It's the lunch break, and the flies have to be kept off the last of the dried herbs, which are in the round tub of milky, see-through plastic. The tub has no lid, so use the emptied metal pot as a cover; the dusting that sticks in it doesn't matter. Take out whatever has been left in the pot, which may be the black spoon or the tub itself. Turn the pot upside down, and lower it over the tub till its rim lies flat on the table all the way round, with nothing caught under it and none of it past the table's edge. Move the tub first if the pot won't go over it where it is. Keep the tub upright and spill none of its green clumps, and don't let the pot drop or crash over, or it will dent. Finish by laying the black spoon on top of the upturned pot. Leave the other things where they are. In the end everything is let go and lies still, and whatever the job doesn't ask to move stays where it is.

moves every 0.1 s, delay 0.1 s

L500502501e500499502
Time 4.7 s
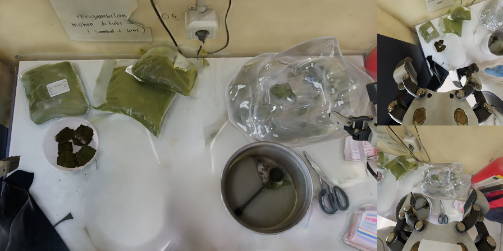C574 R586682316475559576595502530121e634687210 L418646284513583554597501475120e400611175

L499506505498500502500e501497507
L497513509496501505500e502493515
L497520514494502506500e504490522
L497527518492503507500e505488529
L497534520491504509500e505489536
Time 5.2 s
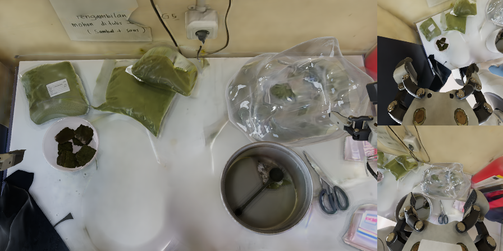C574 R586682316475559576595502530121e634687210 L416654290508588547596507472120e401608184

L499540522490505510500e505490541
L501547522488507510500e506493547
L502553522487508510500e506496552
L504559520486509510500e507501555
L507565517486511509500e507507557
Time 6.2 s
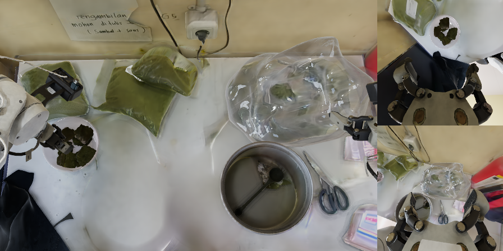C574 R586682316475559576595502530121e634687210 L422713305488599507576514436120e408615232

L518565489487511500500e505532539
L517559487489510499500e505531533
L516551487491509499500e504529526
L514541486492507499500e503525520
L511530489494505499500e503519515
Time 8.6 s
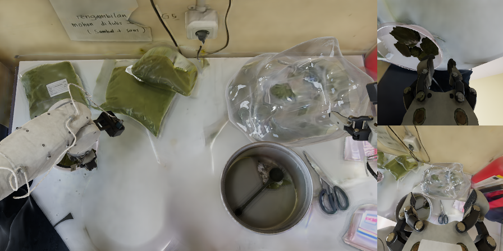C574 R586682316475559576595502530121e634687210 L430753295488598486566498425030e411636254

L496513497
L496512498
L497512498
L498508498
L498505498
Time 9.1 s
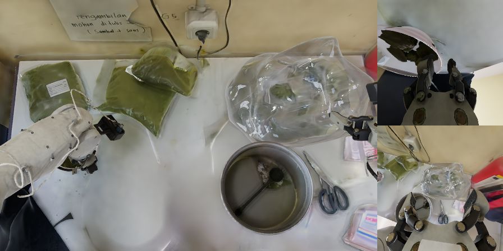C574 R586682316475559576595502530121e634687210 L429759293488598486566498425030e411639255

L498504500
L498502500500499500469
L498501500500499500469
L498500499500500501483
L498500499500500501490
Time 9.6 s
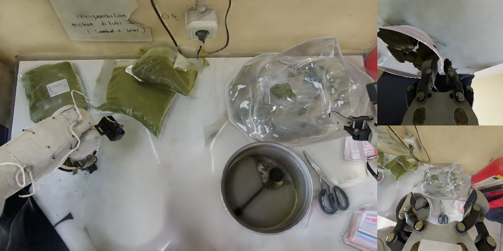C574 R586682316475559576595502530121e634687210 L429760294488598486566498425010e411640255

L498501499500499500490
L499500499500499500490
L499490499
L499480499
L501475502
L501474502
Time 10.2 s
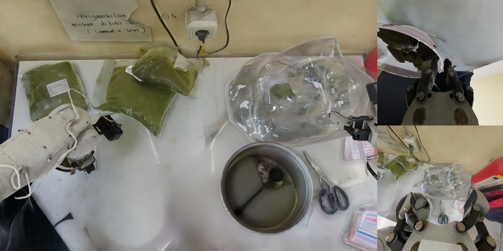C574 R586682316475559576595502530121e634687210 L428755293487598486567498426010e411637254

L501484502
L502494502
L502499500
L502499500
L502499501
L501498501
L501499501
hold
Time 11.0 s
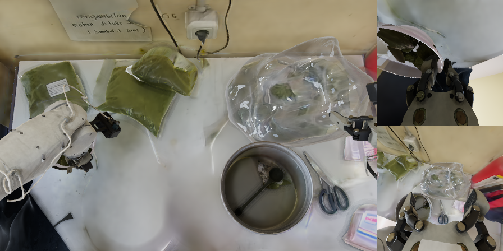C574 R586682316475559576595502530121e634687210 L428750293487598486567498426010e410634252

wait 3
L506500498
L512500496
L515500496500499500490
L514500496
L514500496501499501490
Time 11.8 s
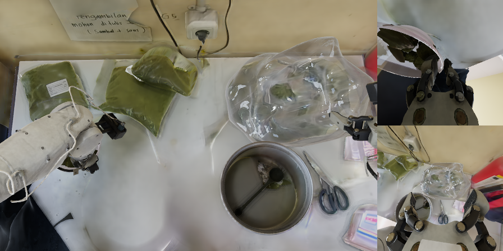C574 R586682316475559576595502530121e634687210 L433750292488598486568498427010e411634252

L514500495
L515500495500499500490
L514500496
L509500497
L509501496500499501490
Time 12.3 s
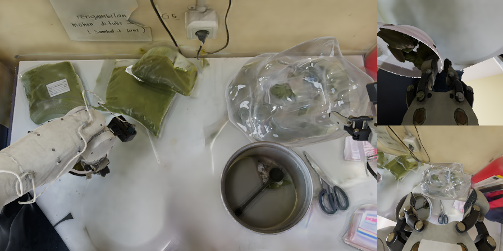C574 R586682316475559576595502530121e634687210 L440750290488598486569498428010e414633254

L512501495
L515501495
L514501495500499500490
L514501494
L514501494500499501490
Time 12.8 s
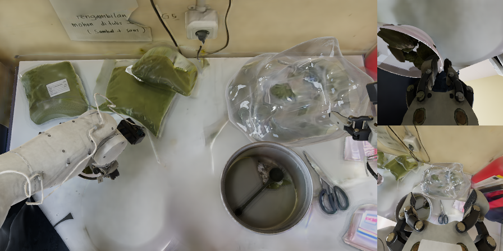C574 R586682316475559576595502530121e634687210 L446750288488598487571499430010e416633255

L515501495
L515501495500499500490
L509501496
L509501496
L512501495500499501490
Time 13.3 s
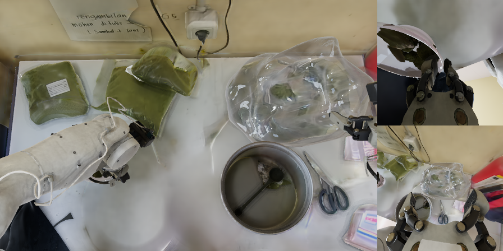C574 R586682316475559576595502530121e634687210 L452750286488598487573499431010e419633256

L515501494
L514501495500499500490
L514501495
L514501495500499501490
L515501494
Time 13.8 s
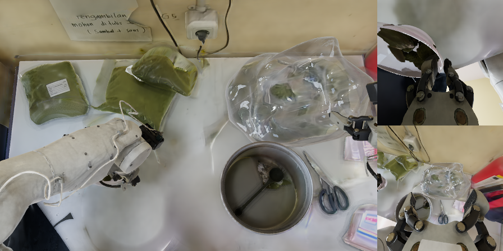C574 R586682316475559576595502530121e634687210 L460750283488598487574500433010e423633257

L514501494499499500490
L509501496
L509501497
L512501496501499501490
L514501495
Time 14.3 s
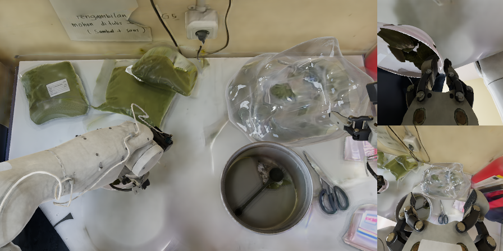C574 R586682316475559576595502530121e634687210 L465750282488598486575500434010e426633258

L514501494500499500490
L514501495
L514501495500499501490
L515502495
L514501495500499500490
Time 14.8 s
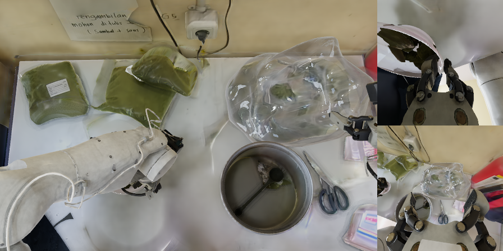C574 R586682316475559576595502530121e634687210 L473751279488598486577501436010e430634260

L509501497
L509501497
L512501496500499501490
L515501495500498500490
L515501496
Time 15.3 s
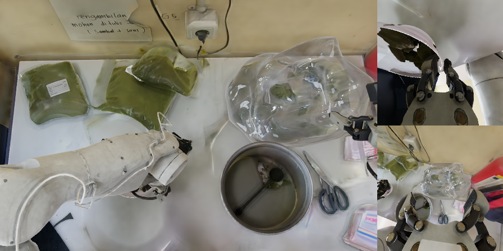C574 R586682316475559576595502530121e634687210 L478751277488598486578500438010e433635261

L514501496
L513501496500499501490
L512501496
L512501496500499500490
L510501496
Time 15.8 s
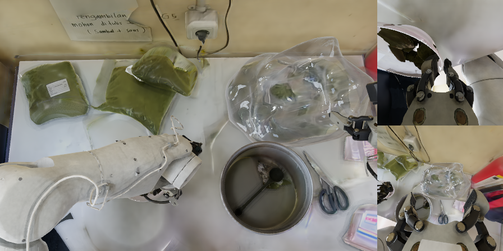C574 R586682316475559576595502530121e634687210 L485751275488598485580500439010e438636262

L506501498
L502504500
L501507500
L500509500
L498509500
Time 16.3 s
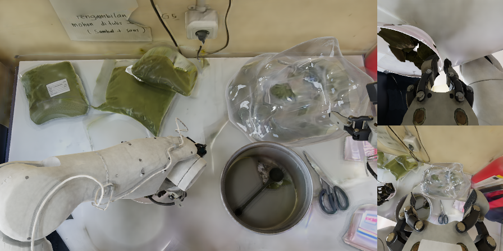C574 R586682316475559576595502530121e634687210 L487752274489598485580500440010e439637262

L498508500
L498507500
L499506501
L499506501
L499506500
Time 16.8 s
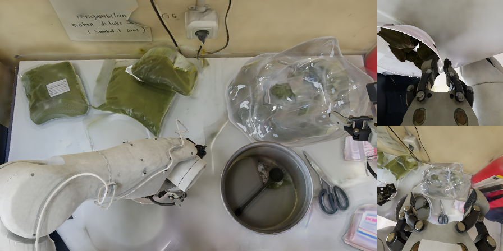C574 R586682316475559576595502530121e634687210 L487755274489598485580500440010e440639263

L498507500
L498507501
L498506501
L498506500
L499506500
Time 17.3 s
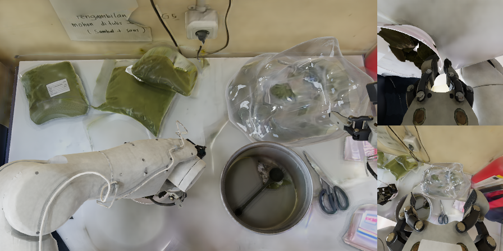C574 R586682316475559576595502530121e634687210 L487758274489598485580500440010e440641264

L499505500
L499504501
L498505501
L498504500501500501520
L498502500501500501520
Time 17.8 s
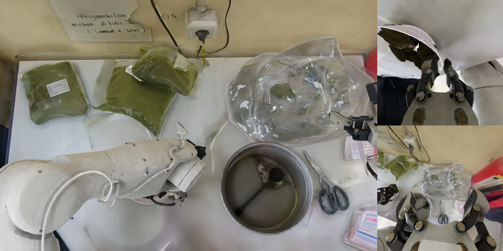C574 R586682316475559576595502530121e634687210 L487759274489598485580500440012e441642264

L499501500500500501516
hold
hold
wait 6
L503485501
L506469503501500499500
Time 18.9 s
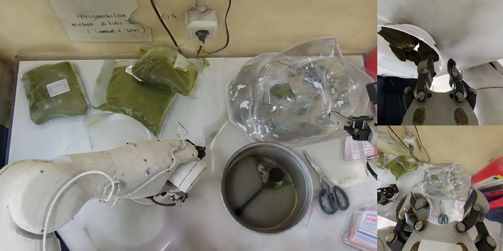C574 R586682316475559576595502530121e634687210 L487759274488598485580501440029e441641264

L517460505504501496510
L523459504506502495510
L533461502507503492506
L540464502509503490500
L531477500507502493500
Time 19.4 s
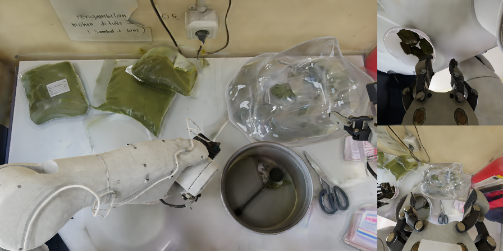C574 R586682316475559576595502530121e634687210 L500739276498600496578499438038e440631260

L520488499504502496500
L515494499503501497500
L516494499503501496500
L516494499503502496500
L515494499503502497500
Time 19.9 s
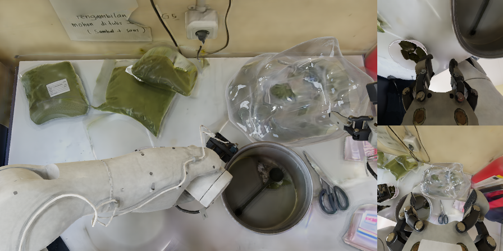C574 R586682316475559576595502530121e634687210 L508736276504600502577498436038e441629259

L515494499504501497500
L512496499503501497500
L512497498502501497500
L514498499502501497500
L516499498503502497500
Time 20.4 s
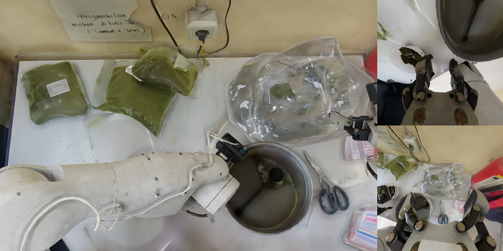C574 R586682316475559576595502530121e634687210 L514734276509599507576498435038e442629259

L516499498503501497500
L516498498503501496500
L516499498503502496500
L516499498502502497500
L514499498502501497500
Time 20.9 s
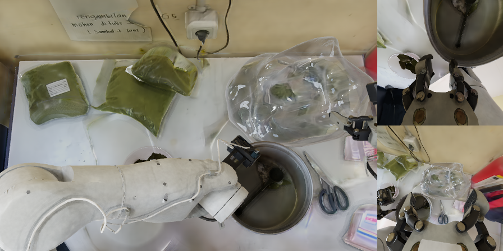C574 R586682316475559576595502530121e634687210 L521734276514598512574497433038e445630259

L515498500503501497500
L515499498503501497500
L517499498503501496500
L516499498503501496500
L516500498502502497500
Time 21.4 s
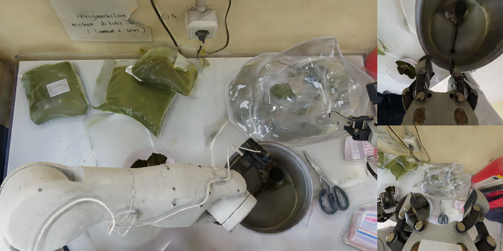C574 R586682316475559576595502530121e634687210 L529734276520596518573497432038e448632260

L516500498502502497500
L516499499503501496500
L515499499503501497500e510497497
L513499498502501498500e511495496
L511498501503501498500
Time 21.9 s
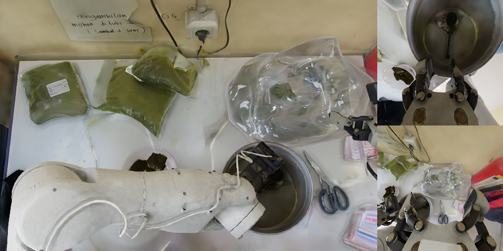C574 R586682316475559576595502530121e634687210 L536734275525594521572496431038e452633260

L510499501503501497500
L510499500502501498500
L509499498501501498500
L509499499
L508499500502501498500e507497497
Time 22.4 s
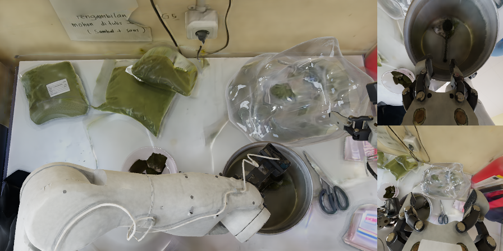C574 R586682316475559576595502530121e634687210 L541734275529593524571496430038e455633260

L508499500e507496497
L505499500
L505499500501500499500
L506499500
L506499499501500498500
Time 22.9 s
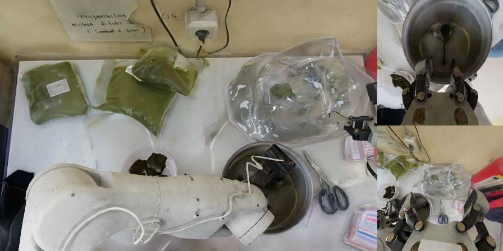C574 R586682316475559576595502530121e634687210 L543734276530592526570497429038e457633259

L506499499
L505499498501501499500
L506499498
L506499499501501499500
L506498500501500498500
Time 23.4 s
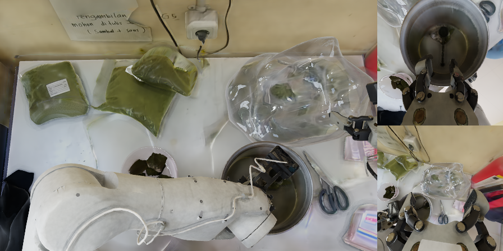C574 R586682316475559576595502530121e634687210 L546734275532591528570497429038e458633259

L506498500
L506499499501501499500e505497497
L504499499e504496497
hold
hold
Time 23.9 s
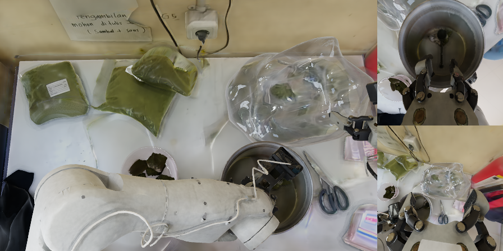C574 R586682316475559576595502530121e634687210 L548734275534590529569497428038e460633259

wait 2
L501505500
L502512500
L502516499
L502516499
L502516500
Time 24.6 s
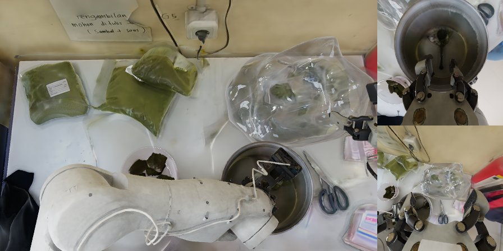C574 R586682316475559576595502530121e634687210 L548737275534590529569497428038e461636260

L502513499
L502512500
L502514501
L501516501e501516506
L502516500e500518506
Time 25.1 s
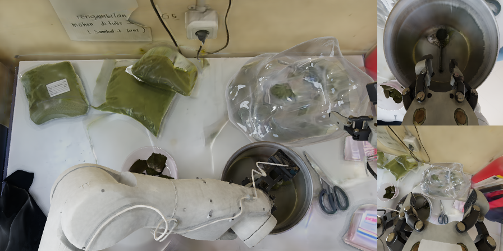C574 R586682316475559576595502530121e634687210 L549745276534589529569497428038e464641261

L502516500
L502515501
L502516501
L501511500
L501511500
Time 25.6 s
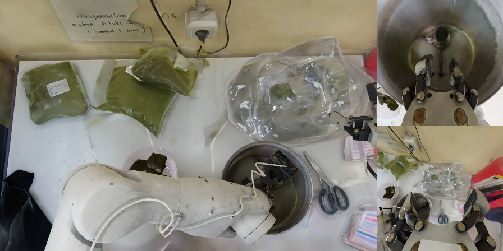C574 R586682316475559576595502530121e634687210 L550752277534590529570497428038e465647263

L502513501
L502516500
L502516501
L502516501
L502516501
